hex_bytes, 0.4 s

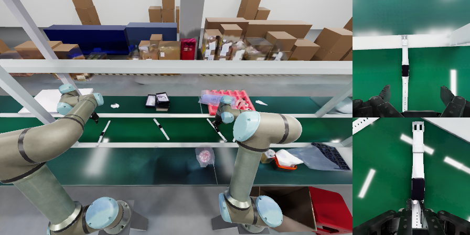R 356 918 713, -1 100 0, -90 -1 -43, 14. L -638 784 645, 0 100 0, -100 0 4, 87. Camera 940, 1 75 66, 100 -1 0

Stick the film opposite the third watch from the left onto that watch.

82C80760481880F9E8D68800800800800800800000
